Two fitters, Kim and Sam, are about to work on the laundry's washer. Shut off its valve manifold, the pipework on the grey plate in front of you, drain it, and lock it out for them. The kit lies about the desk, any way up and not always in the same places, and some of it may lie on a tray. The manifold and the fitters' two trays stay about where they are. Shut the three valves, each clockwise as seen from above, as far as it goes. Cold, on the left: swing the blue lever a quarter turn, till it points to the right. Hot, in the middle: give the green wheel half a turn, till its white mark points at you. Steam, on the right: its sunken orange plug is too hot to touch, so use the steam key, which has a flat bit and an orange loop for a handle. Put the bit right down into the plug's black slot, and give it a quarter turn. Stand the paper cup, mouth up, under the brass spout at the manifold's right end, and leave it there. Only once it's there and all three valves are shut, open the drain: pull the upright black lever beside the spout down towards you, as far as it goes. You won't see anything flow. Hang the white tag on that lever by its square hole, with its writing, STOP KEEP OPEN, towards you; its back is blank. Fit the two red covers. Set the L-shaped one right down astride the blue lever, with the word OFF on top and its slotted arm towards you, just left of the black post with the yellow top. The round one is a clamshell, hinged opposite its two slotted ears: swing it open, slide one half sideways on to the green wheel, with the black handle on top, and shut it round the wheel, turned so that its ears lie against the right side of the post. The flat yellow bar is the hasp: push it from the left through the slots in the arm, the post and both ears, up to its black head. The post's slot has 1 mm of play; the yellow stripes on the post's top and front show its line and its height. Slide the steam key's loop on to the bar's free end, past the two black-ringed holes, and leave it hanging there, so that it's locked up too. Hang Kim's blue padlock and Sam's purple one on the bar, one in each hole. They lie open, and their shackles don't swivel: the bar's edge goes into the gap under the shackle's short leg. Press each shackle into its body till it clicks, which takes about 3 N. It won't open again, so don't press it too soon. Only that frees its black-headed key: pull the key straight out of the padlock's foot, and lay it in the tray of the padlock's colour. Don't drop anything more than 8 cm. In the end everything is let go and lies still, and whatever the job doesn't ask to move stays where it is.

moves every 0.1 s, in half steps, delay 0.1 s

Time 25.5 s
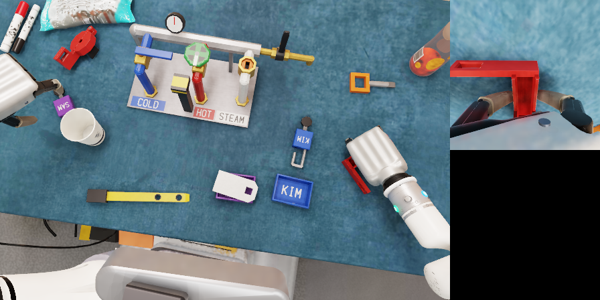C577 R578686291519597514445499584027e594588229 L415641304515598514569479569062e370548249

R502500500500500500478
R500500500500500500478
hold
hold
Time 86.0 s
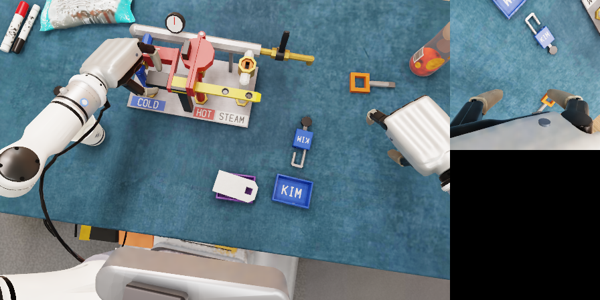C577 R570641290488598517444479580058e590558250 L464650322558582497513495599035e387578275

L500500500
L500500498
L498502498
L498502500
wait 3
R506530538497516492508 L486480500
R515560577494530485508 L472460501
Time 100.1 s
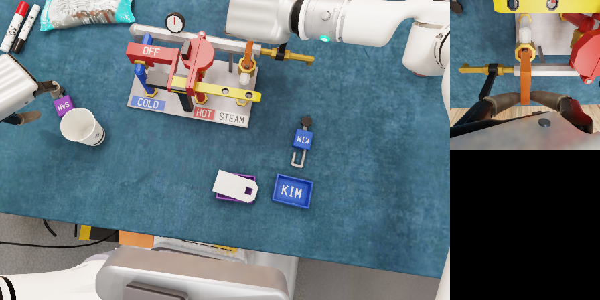C577 R511635337504597526401500517010e557552274 L415641304515598514569479569036e370549249

hold
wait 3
R502500500500514500493
R504500498500526500493
R504500498498532500493
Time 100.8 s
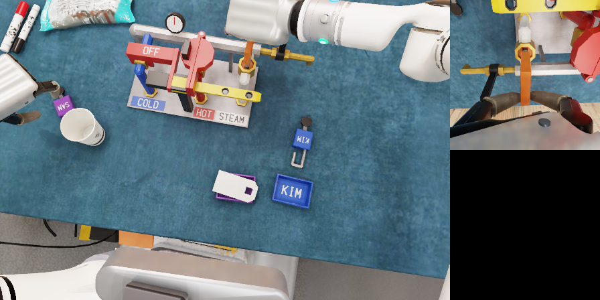C577 R511635337506596526402500522011e558550273 L415641304515598514569479569036e370549249

R504500498498532500493
R504500498498530500493
R504500498496528502493
R504500498496528502493
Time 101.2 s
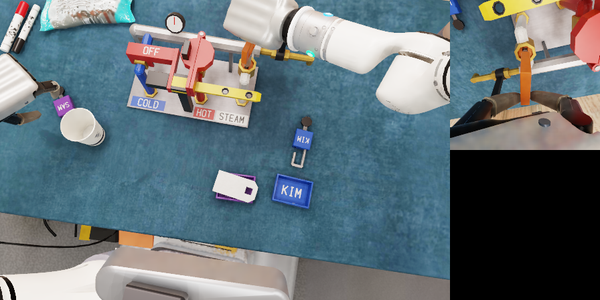C577 R512635337511596525409500542011e560544271 L415641304515598514569479569036e370549249

R504500498498528502493
R504500498498528502493
R502500498496526502493
R502500496496524502493
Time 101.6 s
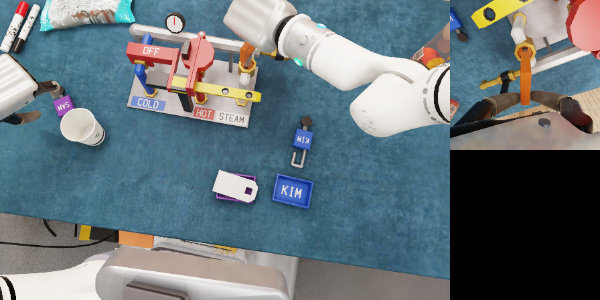C577 R513635337516596522419500558011e560542270 L415641304515598514569479569036e370549249

R502500496498522502493
R502500496498522502493
R500500496498524502493
R500500496498526502493
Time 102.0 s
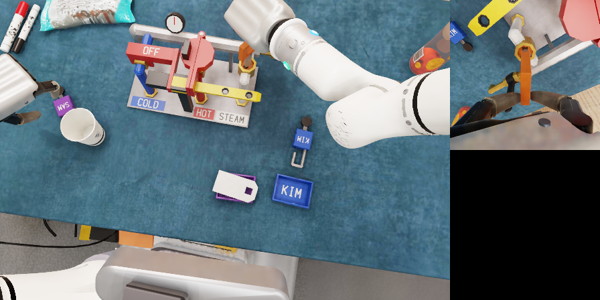C577 R513635336519596519429500571011e556541271 L415641304515598514569479569036e370549249

R500500496500526502493
R499500494500526502493
R499500494500528502493
R500500496500528500493
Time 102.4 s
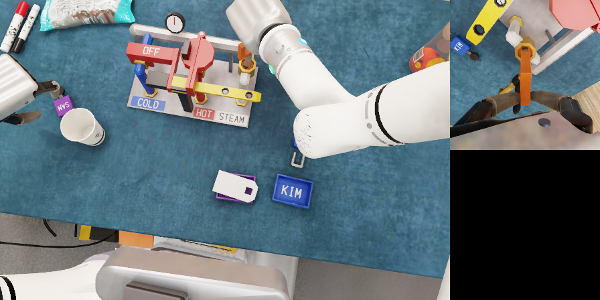C577 R514635336522596515444499583011e548540273 L415641304515598514569479569036e370549249

R500500496498530500493
R499500494498530502493
R499500494500530502493
R497500494500532500493
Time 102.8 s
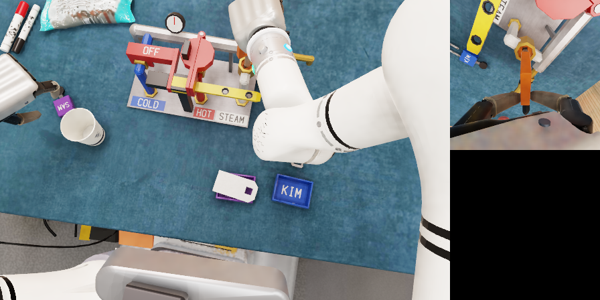C577 R514635335524597510463500593011e538540274 L415641304515598514569479569036e370549249

R497500494500532500493
R499500494500534502493
R499500494500534502493
R497500494500536502493
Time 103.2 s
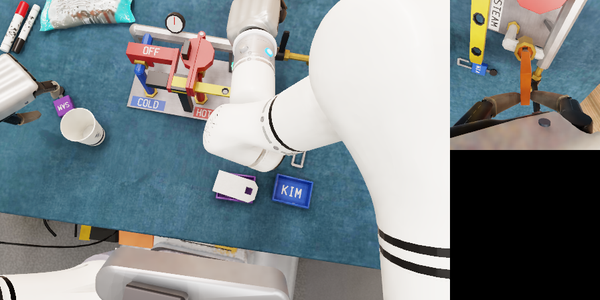C577 R515635334526596504486500599011e528542274 L415641304515598514569479569036e370549249

R497500494500540502493
R497500494500540502493
R495500495500540502493
R495498495502538502493
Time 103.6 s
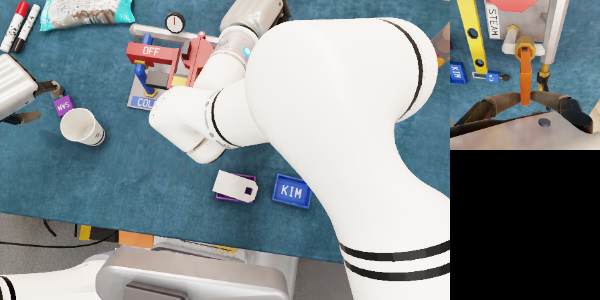C577 R515635332526596496514500599011e519546273 L415641304515598514569479569036e370549249

R497498494502534502493
R498492500500504500493
R498488504500478502493
R500478504502482500493
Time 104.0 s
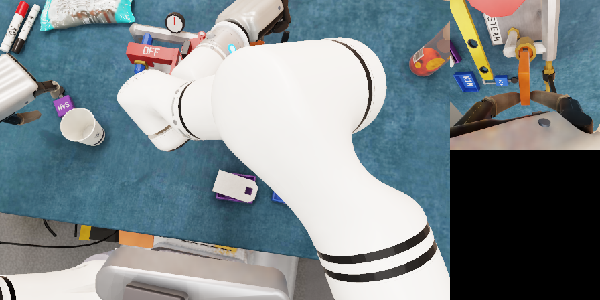C577 R514634332525597493525500597011e515549272 L415641304515598514569479569036e370549249

R500472502500494500493
R498480502
R498492502
hold
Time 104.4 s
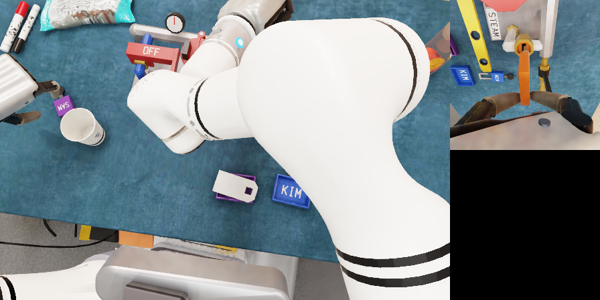C577 R515630332525597495520499598011e519544272 L415641304515598514569479569037e370549249

hold
R510482497500492500493
R522464495500484502493
R564466493502474504493
R597478485504466504493
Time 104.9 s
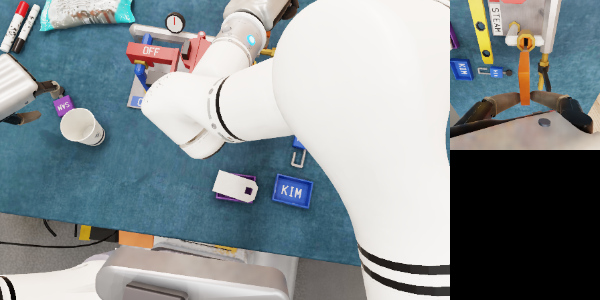C577 R518626331524597498512499599011e526539271 L415641304515598514569479569037e370549249

R606490479502462504493
R592496481501458506493
R571512486499456506493
R551524490499456506493
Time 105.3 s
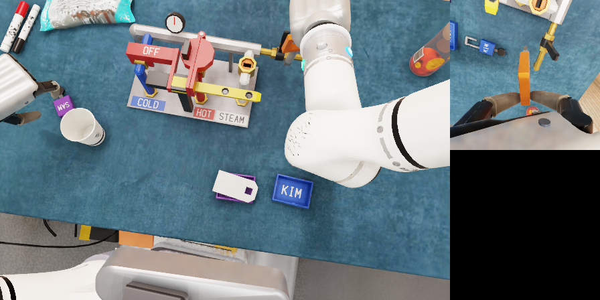C577 R537624329518598506484497599011e553532268 L415641304515598514569479569037e370549249

R529534493499454508493
R522540497499454508493
R508552499499452508493
R500556500501450506493
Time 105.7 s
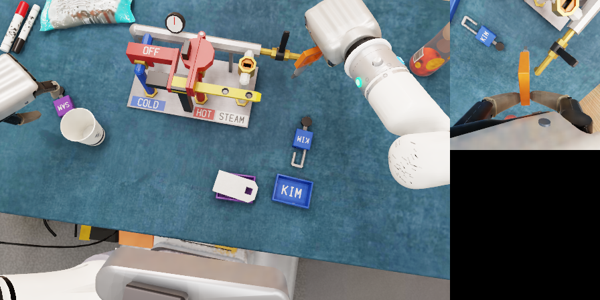C577 R542631328507599510453495588011e574538260 L415641304515598514569479569037e370549249

R484560488511446509493
R478562480521444512493
R460550464529444511493
R447534456535446506493
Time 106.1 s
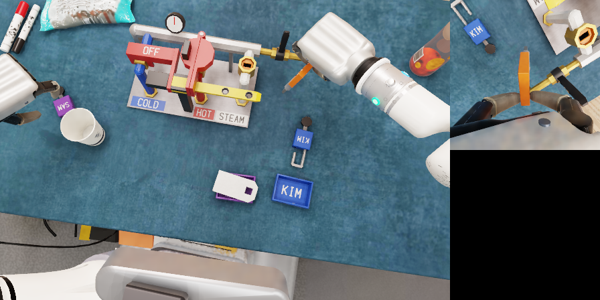C577 R539643325493598520425482564011e582556259 L415641304515598514569479569037e370549249

R434520451535450504493
R430512450536454500493
R444504468520472500493
R462502488504490502493
